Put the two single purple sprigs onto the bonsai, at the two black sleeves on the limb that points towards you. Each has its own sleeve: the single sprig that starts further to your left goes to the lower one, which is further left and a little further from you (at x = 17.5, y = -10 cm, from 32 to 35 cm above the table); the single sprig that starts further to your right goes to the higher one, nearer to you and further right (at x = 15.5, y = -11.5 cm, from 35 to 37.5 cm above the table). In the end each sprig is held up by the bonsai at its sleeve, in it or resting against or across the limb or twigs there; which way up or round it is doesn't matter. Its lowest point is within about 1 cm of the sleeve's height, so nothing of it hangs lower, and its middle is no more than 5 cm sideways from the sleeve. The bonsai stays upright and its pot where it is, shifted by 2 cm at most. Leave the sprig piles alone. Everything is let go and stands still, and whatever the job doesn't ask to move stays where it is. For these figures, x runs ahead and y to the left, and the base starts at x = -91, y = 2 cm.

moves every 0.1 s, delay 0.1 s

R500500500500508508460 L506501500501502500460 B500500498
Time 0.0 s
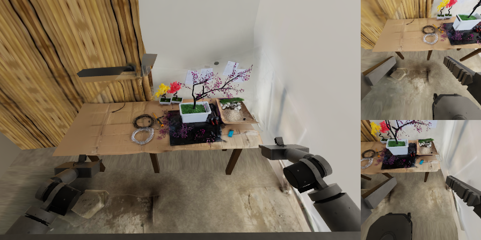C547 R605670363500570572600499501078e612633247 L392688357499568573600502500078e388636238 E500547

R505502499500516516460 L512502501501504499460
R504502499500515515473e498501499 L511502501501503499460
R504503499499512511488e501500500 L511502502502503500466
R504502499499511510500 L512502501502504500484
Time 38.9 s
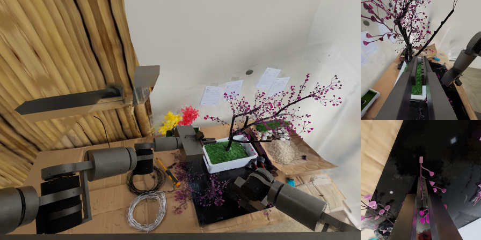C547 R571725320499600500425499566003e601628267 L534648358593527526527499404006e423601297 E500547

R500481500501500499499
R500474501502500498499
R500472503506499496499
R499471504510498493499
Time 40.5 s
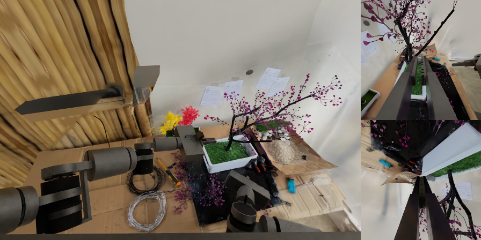C547 R567673330540566564418495557000e595631256 L534648358593527526527499404006e423601297 E500547

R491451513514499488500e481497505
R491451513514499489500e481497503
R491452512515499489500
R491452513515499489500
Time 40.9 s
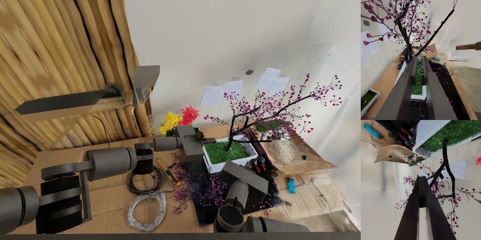C547 R564651336549542576417497555000e587629259 L534648358593527526527499404006e423601297 E500547

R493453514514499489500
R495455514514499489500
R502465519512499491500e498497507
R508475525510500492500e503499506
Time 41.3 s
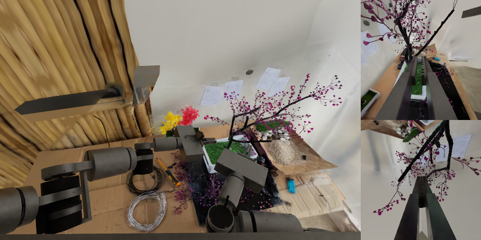C547 R561632342553516583416499554000e584626265 L534648358593527526527499404006e423601297 E500547

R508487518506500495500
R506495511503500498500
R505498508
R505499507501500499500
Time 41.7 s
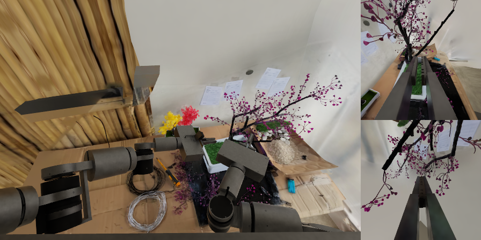C547 R563626349553506584415500553000e585626268 L534648358593527526527499404006e423601297 E500547

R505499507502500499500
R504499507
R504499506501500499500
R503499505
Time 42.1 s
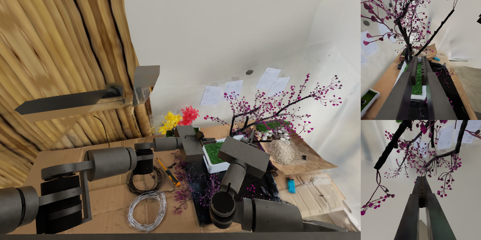C547 R565625352553504585415500553000e586625269 L534648358593527526527499404006e423601297 E500547

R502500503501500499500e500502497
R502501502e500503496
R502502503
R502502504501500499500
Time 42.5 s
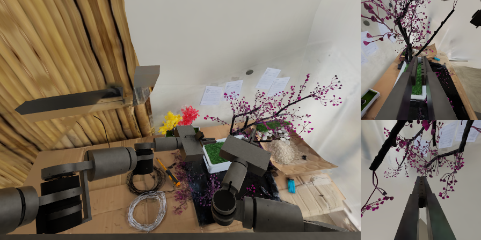C547 R567626353554502584416500554000e587626269 L534648358593527526527499404006e423601297 E500547

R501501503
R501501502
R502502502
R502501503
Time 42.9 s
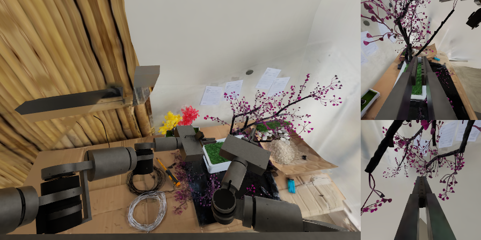C547 R567626355553501585415500553000e587626269 L534648358593527526527499404006e423601297 E500547

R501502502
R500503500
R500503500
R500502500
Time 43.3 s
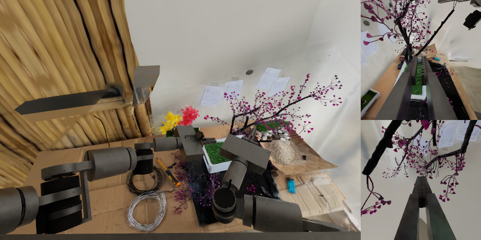C547 R567626355554501584416500554000e587625269 L534648358593527526527499404006e423601297 E500547

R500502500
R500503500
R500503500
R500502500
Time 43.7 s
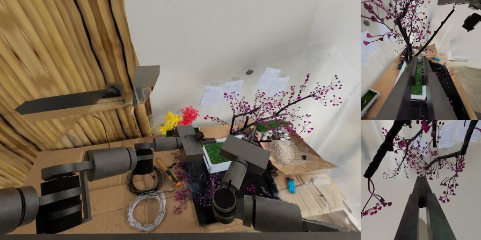C547 R568627355554501584416500554000e587626269 L534648358593527526527499404006e423601297 E500547

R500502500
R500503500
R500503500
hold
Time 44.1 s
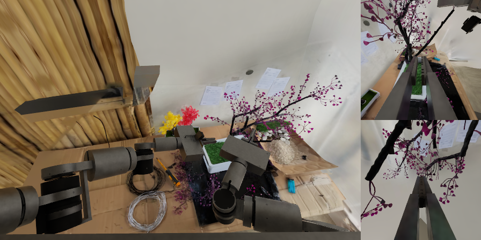C547 R568628355554501584416500554000e587626269 L534648358593527526527499404006e423601297 E500547

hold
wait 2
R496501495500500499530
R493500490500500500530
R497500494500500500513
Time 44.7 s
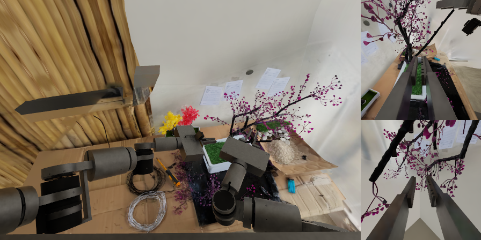C547 R567629354554501584416501554024e587626268 L534648358593527526527499404006e423601297 E500547

R496501493
R494502489499500501500
R493502488
R493502489498500501500
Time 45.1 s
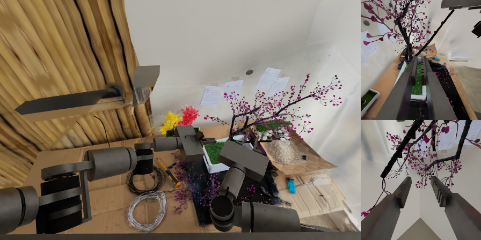C547 R565629350554502584416501554030e585627266 L534648358593527526527499404006e423601297 E500547

R493502489
R495506490498500502500
R497510491497500503500
R497511491496500503500
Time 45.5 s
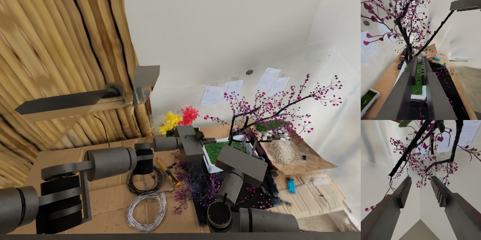C547 R563631346553505584415501553030e583627263 L534648358593527526527499404006e423601297 E500547

R497511491496500503500
R498511491496501503500
R499507495
R500508497498500502500
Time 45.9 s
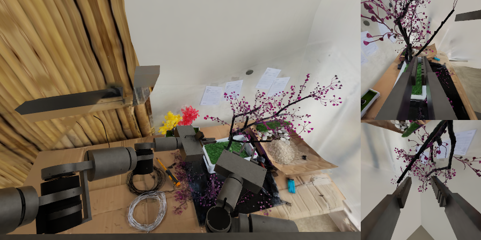C547 R562635342554512584416500554030e583628260 L534648358593527526527499404006e423601297 E500547

R501512495496500503500e500504490
R501513495496500503500e499504489
R500514495496500503500
R501514495495500503500
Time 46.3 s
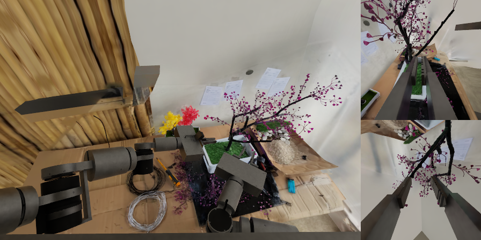C547 R562640340553519583416500554030e582629257 L534648358593527526527499404006e423601297 E500547

R501514495496500504500
R501511496497501503500
R501511496496501503500
R501513496496500503500
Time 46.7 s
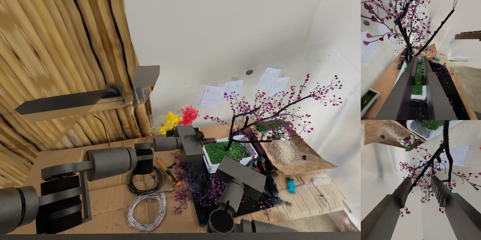C547 R562645338552526581416498555030e583630255 L534648358593527526527499404006e423601297 E500547

R501514495496500503500
R501514495496500504500
R501514495495500504500
R502514495495500503500
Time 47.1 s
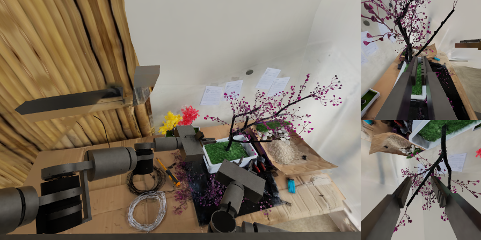C547 R562651336550535579416497555030e583630253 L534648358593527526527499404006e423601297 E500547

R501511496497500503500
R501511496497501503500
R501513496496501503500
R501514496495500503500e505501502
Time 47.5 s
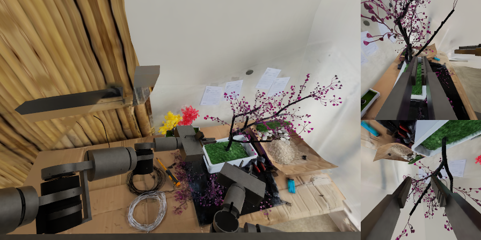C547 R563656334549542576417496556030e584631251 L534648358593527526527499404006e423601297 E500547

R501514495495500503500e506501503
R502514495496500503500
R502514495496500504500
R501511496496501503500
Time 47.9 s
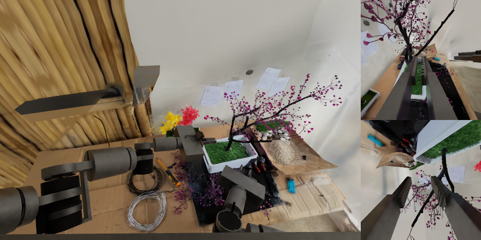C547 R563662332547549573417496556030e586631251 L534648358593527526527499404006e423601297 E500547

R501511496496501503500
R501513496496500504500
R501514496495500504500
R501514496495500503500e506501504
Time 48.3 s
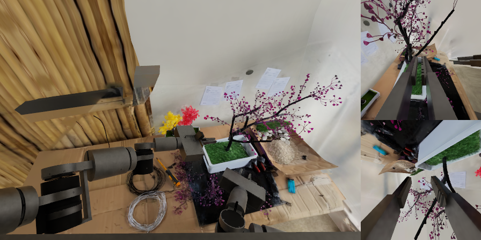C547 R563667331544556570418495557030e587632250 L534648358593527526527499404006e423601297 E500547

R501514496496500503500e507501505
R502514496496501504500
R501508497497501502500
R502508498496500502500
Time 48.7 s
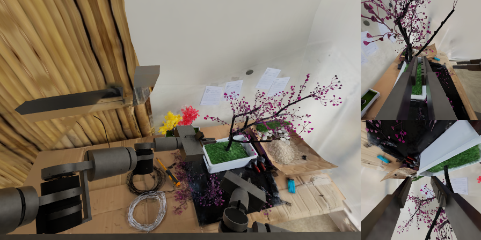C547 R564673329542563566418494558030e589632251 L534648358593527526527499404006e423601297 E500547

R502513498494500504500
R502514497494501505500
R502514497494501505500e508500506
R502514498495501504500e508500508
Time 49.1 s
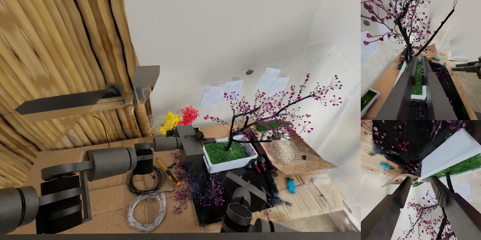C547 R564678328538571560419494559030e591632251 L534648358593527526527499404006e423601297 E500547

R503513499494501504500
R503514498493501504500
R503514498494501504500
R502514498494501505500
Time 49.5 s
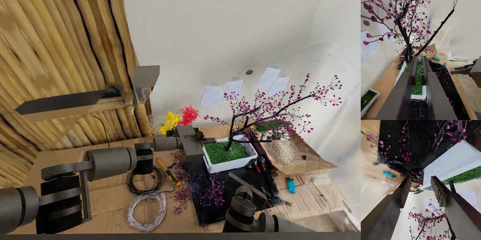C547 R565684327534578552420495560030e593632253 L534648358593527526527499404006e423601297 E500547

R502511499495500504500
R502511499495500504500
R503513498494501504500
R503514498493501504500
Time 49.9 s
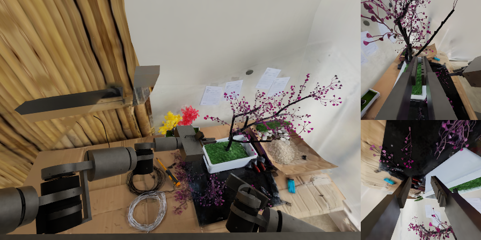C547 R566689326529585545421495561030e595632254 L534648358593527526527499404006e423601297 E500547

R502514498493501505500e508499508
R502511499495501504500e508499508
R503511499495501503500
R502513498494501505500
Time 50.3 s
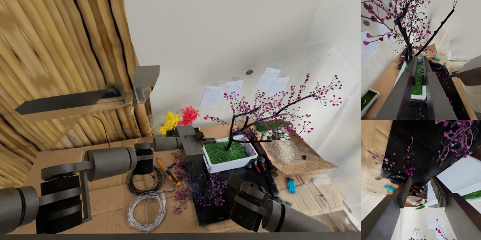C547 R567694325524590536422496563030e597632256 L534648358593527526527499404006e423601297 E500547

R502514498494501505500
R502514498494501505500
R502510499495501504500
R503511499495501503500
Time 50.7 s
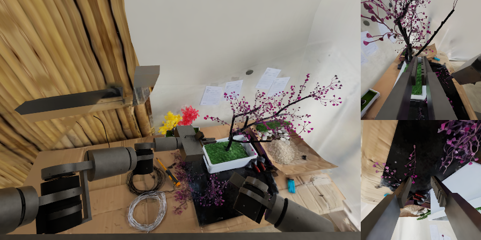C547 R568700325518594528423496564030e599631258 L534648358593527526527499404006e423601297 E500547

R502513498494500504500
R502513498494500504500
R502514499494501504500
R502512499495501504500
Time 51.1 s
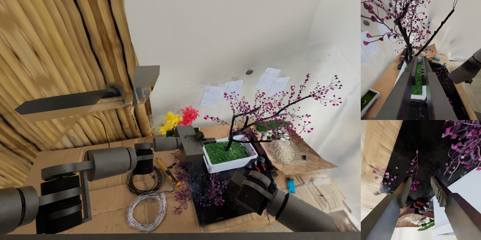C547 R569705324513597519424497565030e600631260 L534648358593527526527499404006e423601297 E500547

R501511499496501503500
R501511500497501502500
R500509500498500502500
R500508500498500502500
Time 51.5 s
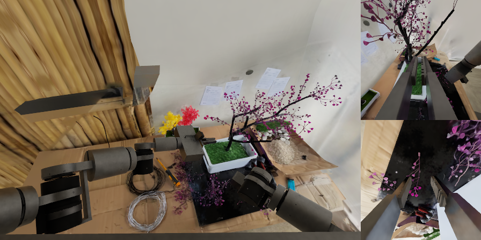C547 R570710324509599513425498566030e601630262 L534648358593527526527499404006e423601297 E500547

R500508500497501502500
R500507500
R500506500499500501500
R501506500498500501500
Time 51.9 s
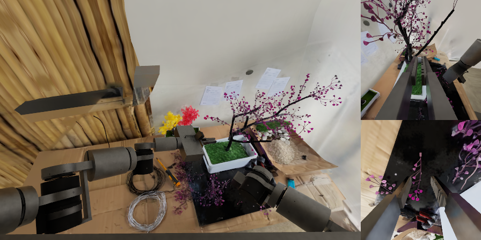C547 R571713324507599510426499567030e601630263 L534648358593527526527499404006e423601297 E500547

R500505500
R500505500499500501500
R500504500e504498505
R500504500e504498505
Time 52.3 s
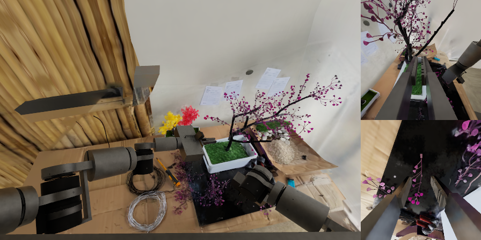C547 R570716323506600508425499567030e600629264 L534648358593527526527499404006e423601297 E500547

R501504500499500501500
R500503500
R500503500
R500503500
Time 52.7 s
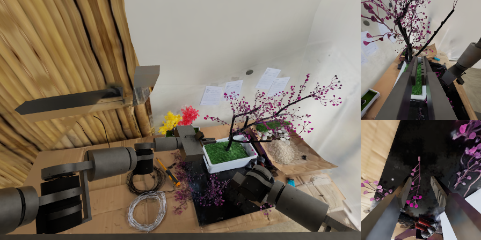C547 R570717323504600507425499567030e601629266 L534648358593527526527499404006e423601297 E500547

R500503500
R500503500499500500500
R500503500
R499502500
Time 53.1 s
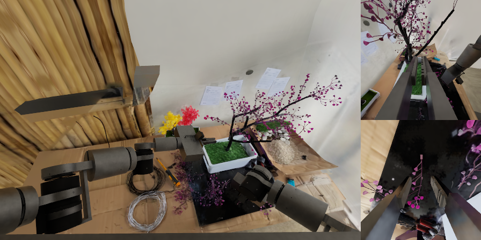C547 R571718323505600506426500567030e601629266 L534648358593527526527499404006e423601297 E500547

R500502500
R500503500499500501500
R499503500
R499502500
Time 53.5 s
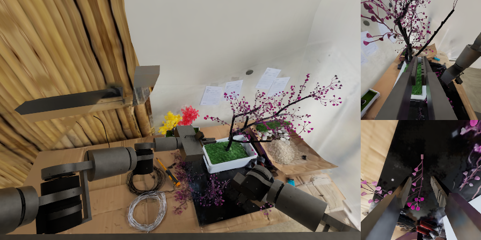C547 R571719323504600505426500567030e601628266 L534648358593527526527499404006e423601297 E500547

R500503500
R500502500
hold
hold
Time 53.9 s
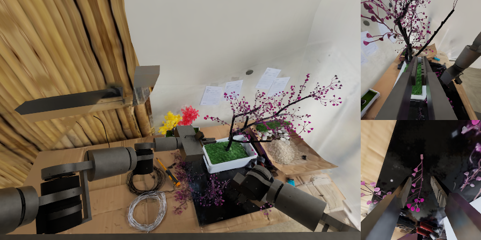C547 R571720323504600505426500567030e601628267 L534648358593527526527499404006e423601297 E500547

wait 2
R500502500
R500503500499500501500
hold
R500501500
R499502500499499501500
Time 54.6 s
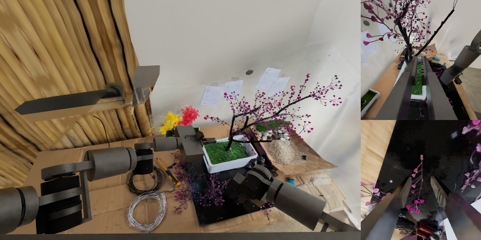C547 R571720323503600504426500567030e600628267 L534648358593527526527499404006e423601297 E500547

R499503500
R500503500498500501500
R500502500
R499502500
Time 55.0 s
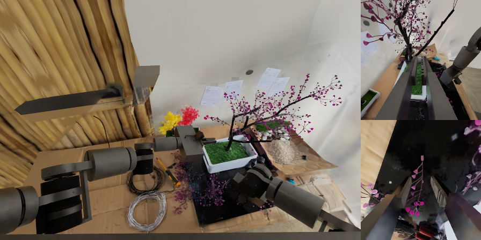C547 R571721323502600502425500566030e600628268 L534648358593527526527499404006e423601297 E500547

R499503500
R499503500499500501500
R499503500e503498506
R500502500499500501500
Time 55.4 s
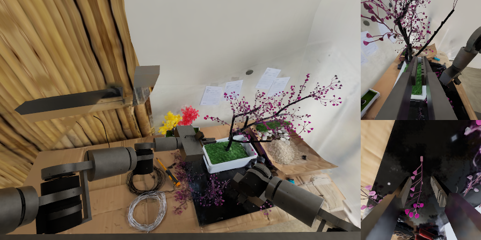C547 R570722323501600501425500566030e600627269 L534648358593527526527499404006e423601297 E500547

R500502500
R501503500
R500503500
R500503500
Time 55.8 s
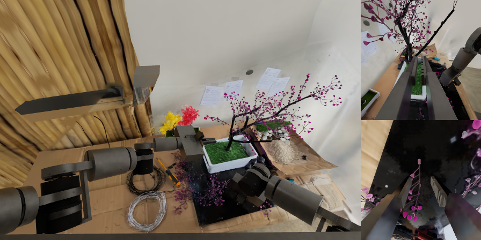C547 R570723323500600501425500566030e600627270 L534648358593527526527499404006e423601297 E500547

R500502500499499501500
R500502500
R500503500
R500503500
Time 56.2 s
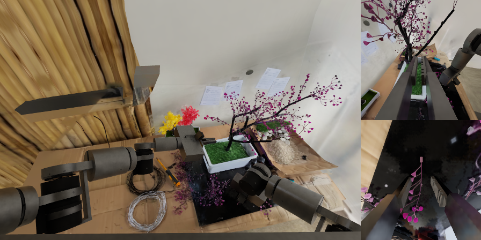C547 R571724323500600500425500566030e600626271 L534648358593527526527499404006e423601297 E500547

R500502500
R500502500
R500503500
R499503500
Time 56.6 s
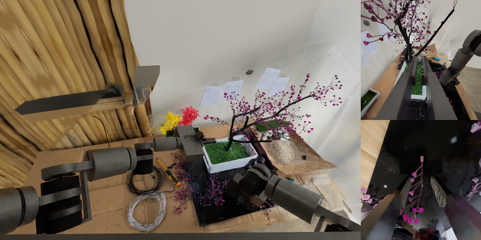C547 R571725323500600500425500566030e599626271 L534648358593527526527499404006e423601297 E500547

R500502500
R500502500
R500502500
R500503500
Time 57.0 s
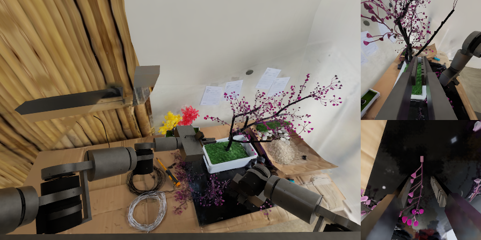C547 R571725323500600500425500566030e599626271 L534648358593527526527499404006e423601297 E500547

R500503500
R499502500
R500500500
R500500500
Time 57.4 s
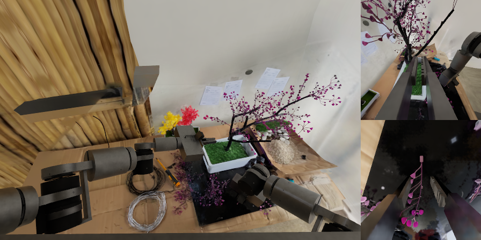C547 R571726324500600500424500565029e598626271 L534648358593527526527499404006e423601297 E500547

hold
hold
hold
R500501500500500500471
R500501500500500500471
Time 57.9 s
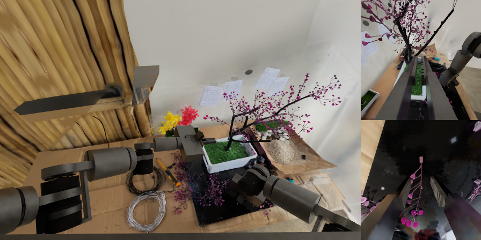C547 R570726324500600500424500565020e598626271 L534648358593527526527499404006e423601297 E500547

R500501500500500500491
R500500500500500500494
R500500500500500500494
R500501500500500500494
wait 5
R500500500
R500499500
hold
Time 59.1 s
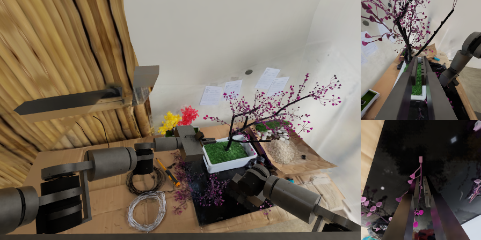C547 R570726324500600500424500565007e598626271 L534648358593527526527499404006e423601297 E500547

R500499500
R500498500
R500497500
R500497500
